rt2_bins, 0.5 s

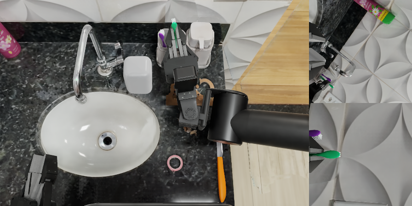R 546 -43 174, 98 16 14, 14 -98 11, 6. L 227 235 173, 99 -11 2, -10 -79 60, 35. Camera 157 2 757, 33 0 -94, 1 -100 0

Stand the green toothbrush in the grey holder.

0 128 128 113 127 130 127 255 128 128 128 128 128 128 169
